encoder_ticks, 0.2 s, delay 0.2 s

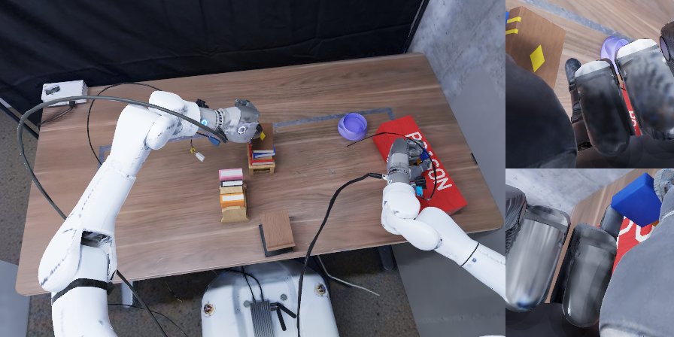R joints -65 -66 -19 -123 -112 7 63, 494 -497 163, 16 -98 -15, -99 -16 -2, 29, tips -52 -146 238, -49 -185 239, -25 -147 137, -3 -149 134, 15 -155 126. L joints -3 35 49 -89 127 -57 41, 647 17 242, 81 -14 -57, -17 -99 0, 79, tips -83 121 228, -86 216 227, -35 153 129, -16 156 127, 5 164 120. Camera 117 77 1038, 43 -8 -90, -18 -98 0
1311,1298,1836,653,774,2124,2762,29,-52,-146,238,-49,-185,239,-25,-147,137,-3,-149,134,15,-155,126,2016,2444,2605,1040,3498,1404,2518,79,-83,121,228,-86,216,227,-35,153,129,-16,156,127,5,164,120

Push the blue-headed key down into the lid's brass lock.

1311,1310,1823,666,757,2118,2756,16,-52,-146,238,-50,-186,240,-25,-147,137,-3,-149,134,15,-155,126,2016,2444,2605,1040,3498,1404,2518,82,-83,121,228,-86,215,227,-35,153,129,-16,156,127,5,164,120
